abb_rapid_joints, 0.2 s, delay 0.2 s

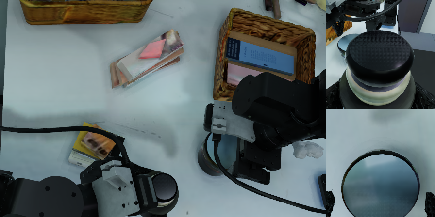R joints 76 89 58 -48 0 0, 76 -105 81, 5 19 -98, 97 -26 0, 93. L joints -101 64 15 31 -20 -6, -12 63 150, 15 -94 -29, -99 -15 0, 61. Camera -123 198 733, 37 -25 -89, -10 -97 23
T_ROB_R: MoveAbsJ [75.9,88.6,58.1,-47.6,0.1,-0.1], vmax, fine, tool0;
T_ROB_R: g_MoveTo 92.7;
T_ROB_L: MoveAbsJ [-101.4,63.5,15.1,30.5,-20.0,-6.0], vmax, fine, tool0;
T_ROB_L: g_MoveTo 61.5;

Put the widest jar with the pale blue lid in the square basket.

T_ROB_R: MoveAbsJ [75.5,90.8,55.2,-42.3,-0.6,-0.3], vmax, fine, tool0;
T_ROB_R: g_MoveTo 93.6;
T_ROB_L: g_MoveTo 56.6;
